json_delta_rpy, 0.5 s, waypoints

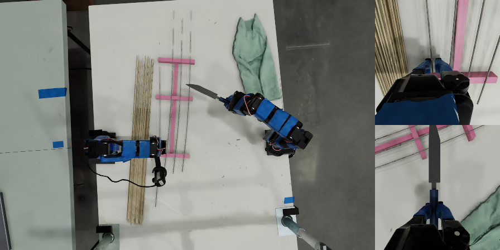R 149 -133 110, 18 25 -95, 89 -45 6, 15. L -7 114 25, 1 -1 -100, -8 -100 1, 13. Camera 27 24 809, 6 -1 -100, -2 -100 1

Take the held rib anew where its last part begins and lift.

{"right": {"position": {"x": 0.1, "y": -0.3, "z": -0.2}, "rotation": {"roll": 0.1, "pitch": 0.0, "yaw": 0.1}, "grip": 0.00}, "left": {"position": {"x": 48.6, "y": -1.0, "z": 22.3}, "rotation": {"roll": -1.0, "pitch": -0.1, "yaw": -0.2}, "grip": 0.13}}
